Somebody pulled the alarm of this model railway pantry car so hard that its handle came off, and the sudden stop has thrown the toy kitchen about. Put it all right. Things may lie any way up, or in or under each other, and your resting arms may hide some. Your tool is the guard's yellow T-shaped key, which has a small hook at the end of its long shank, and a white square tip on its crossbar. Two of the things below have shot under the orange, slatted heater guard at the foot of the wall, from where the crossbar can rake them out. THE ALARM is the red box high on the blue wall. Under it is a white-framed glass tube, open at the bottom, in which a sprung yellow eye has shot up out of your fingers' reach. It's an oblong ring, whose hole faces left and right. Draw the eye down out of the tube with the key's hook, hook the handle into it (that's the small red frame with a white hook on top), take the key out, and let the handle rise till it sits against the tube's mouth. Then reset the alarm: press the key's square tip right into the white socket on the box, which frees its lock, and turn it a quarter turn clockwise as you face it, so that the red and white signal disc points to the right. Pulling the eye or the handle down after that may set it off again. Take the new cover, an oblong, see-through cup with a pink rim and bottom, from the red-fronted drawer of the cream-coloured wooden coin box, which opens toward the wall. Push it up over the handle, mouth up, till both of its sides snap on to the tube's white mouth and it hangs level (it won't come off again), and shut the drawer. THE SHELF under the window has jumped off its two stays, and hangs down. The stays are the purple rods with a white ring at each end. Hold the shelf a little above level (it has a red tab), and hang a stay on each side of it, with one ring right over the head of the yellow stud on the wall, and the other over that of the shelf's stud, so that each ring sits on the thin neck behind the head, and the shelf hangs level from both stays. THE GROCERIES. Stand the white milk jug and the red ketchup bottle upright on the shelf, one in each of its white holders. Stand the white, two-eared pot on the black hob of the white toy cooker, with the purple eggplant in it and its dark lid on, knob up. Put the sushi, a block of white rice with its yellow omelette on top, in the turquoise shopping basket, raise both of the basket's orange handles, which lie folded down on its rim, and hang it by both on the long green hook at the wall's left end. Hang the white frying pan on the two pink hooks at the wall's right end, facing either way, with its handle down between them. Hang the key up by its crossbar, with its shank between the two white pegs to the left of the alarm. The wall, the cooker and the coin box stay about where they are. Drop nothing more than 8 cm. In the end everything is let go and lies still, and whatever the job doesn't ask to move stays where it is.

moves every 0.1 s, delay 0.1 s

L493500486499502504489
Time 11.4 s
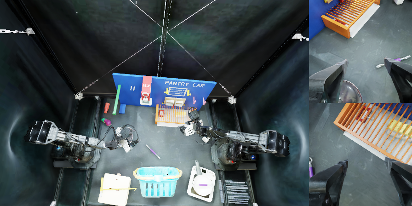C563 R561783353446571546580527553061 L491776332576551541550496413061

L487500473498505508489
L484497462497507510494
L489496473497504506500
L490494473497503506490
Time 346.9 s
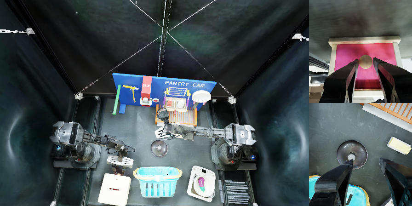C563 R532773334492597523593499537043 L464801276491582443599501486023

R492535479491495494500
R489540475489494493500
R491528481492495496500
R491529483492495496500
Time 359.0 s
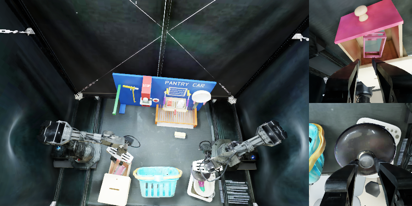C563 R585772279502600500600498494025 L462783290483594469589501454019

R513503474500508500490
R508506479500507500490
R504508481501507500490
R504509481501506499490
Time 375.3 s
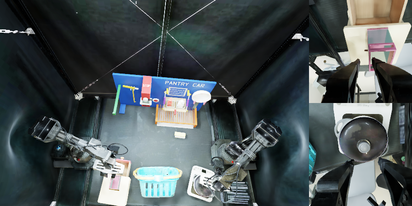C563 R591773262502600500597498475040 L457766274493595470599502484019

L514497536490498500511
L514507536490498501507
L507508525493498502500
L506514522493498502506
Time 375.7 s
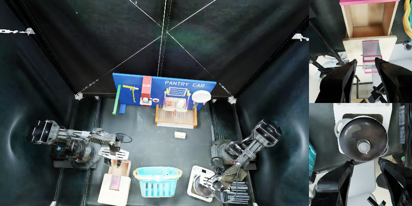C563 R591773262502600500597498475040 L461766286494592461599500485030

L506521521493499502505
L508527527492498502500
L506520520494498501500
L506522517495498501500
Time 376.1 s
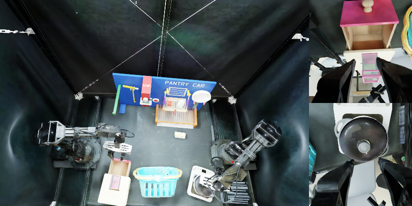C563 R591773262502600500597498475040 L463773294492588453599500484034

L506527517495499501500
L507532521494498501500
L505522516495498501500
L505523515496498501500
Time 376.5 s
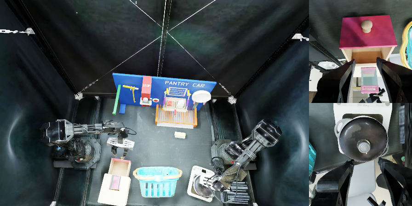C563 R591773262502600500597498475040 L465783300492585448599500484034

L505529515495499501500
L506534518495498501500
L504522512496497501500
L501520500498498500500
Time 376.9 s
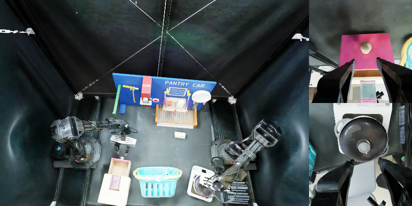C563 R591773262502600500597498475040 L467794306491582444599501485034

L500524490
L499519484
L498509481
L497501476
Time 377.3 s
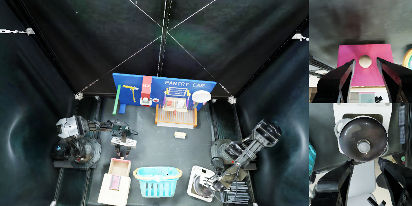C563 R591773262502600500597498475040 L467801302491582443599500485034

L496499472
L496497467
L495497464
L495497461
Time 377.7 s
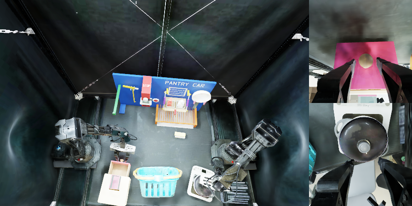C563 R591773262502600500597498475040 L465801293491582443599501486034

L494497461
L494497464
L495496468
L496496476498499500500
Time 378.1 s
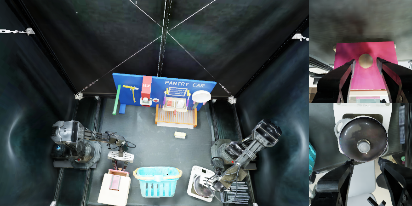C563 R591773262502600500597498475040 L464801281491582444599501486034

L497496482
L498495486
L498495487
L498495489498499500500
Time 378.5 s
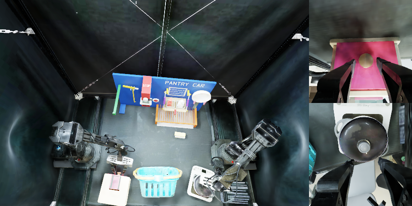C563 R591773262502600500597498475040 L463801277491582443599501486034

L498496490
L499496493
L499497495
L500497500
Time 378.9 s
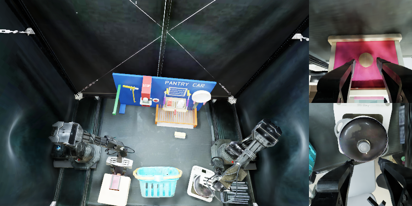C563 R591773262502600500597498475040 L463801275491581442599501486034

L501497505
L502495514500500500500
L504493521
L505492518501500499500
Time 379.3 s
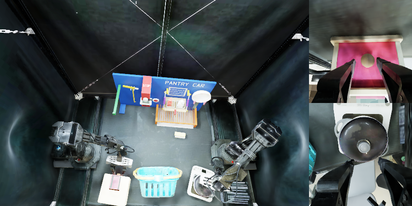C563 R591773262502600500597498475040 L462801278489581442599503486034

L507482521501499498515
L508472524500500498515
L508477519500499498508
L506487510
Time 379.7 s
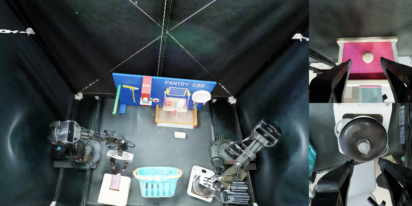C563 R591773262502600500597498475040 L463795285489581443599502485049

L504493502
L505495501
L504495500
L504495500
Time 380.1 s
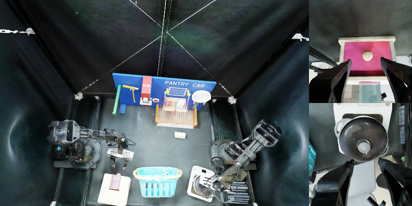C563 R591773262502600500597498475040 L463795286489581443599502485049

L504496500
L502497500
hold
hold
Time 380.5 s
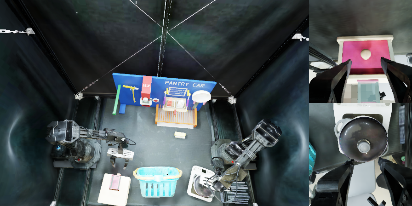C563 R591773262502600500597498475040 L464793286491582443599501485049

hold
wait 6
L500496498492499501500
L500491497484499502500
L499489497479499503506
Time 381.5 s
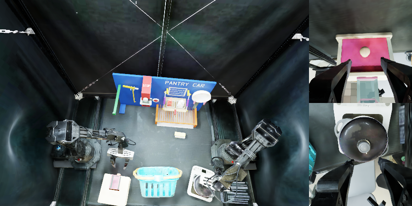C563 R591773262502600500597498475040 L465792285491577436599500486049

L499488496478499504506
L499487495478499504507
L499487494477500504500
L499487495477500503500
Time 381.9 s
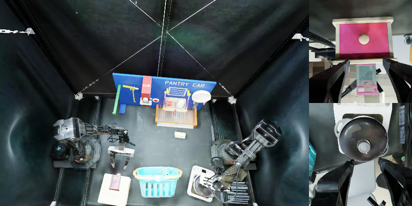C563 R591773262502600500597498475040 L465787284490557418599500487057

L499486495477499503500
L499486495477499504500
L499486495477499504500
L499486495477500504500
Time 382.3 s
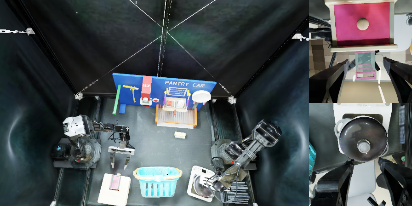C563 R591773262502600500597498475040 L465782283489532406599500488057

L499485496477500503500
L499490497485500502500
L499495499493499502500
L499499499
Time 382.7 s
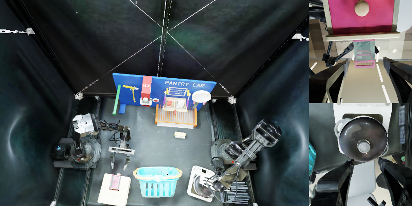C563 R591773262502600500597498475040 L465779282489515402599500489057

hold
L498500498
L498500498
L498500499
L498500499
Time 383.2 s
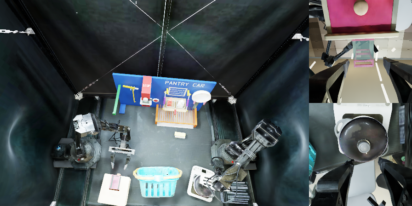C563 R591773262502600500597498475040 L465778282490514402599500489057

L498500499
L498500499
hold
hold
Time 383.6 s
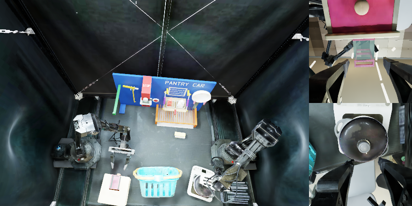C563 R591773262502600500597498475040 L465778282489513401599500489057

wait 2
L499502490500502500500
L497503483499503500500
L496505479499504501500
L497504484500503501500
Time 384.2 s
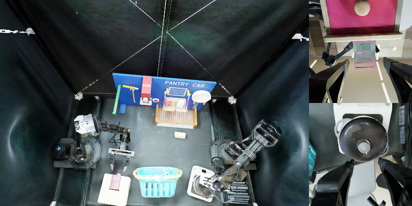C563 R591773262502600500597498475040 L464779278487512402599501487057

L498503487
L498502489
L498502490
L499501491
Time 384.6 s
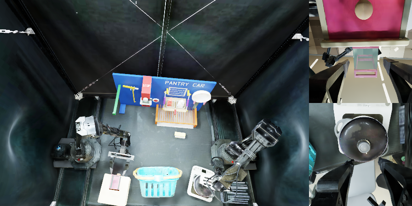C563 R591773262502600500597498475040 L464780274486512402599502486057

L499501492
L498501492
L498501491
L499501493
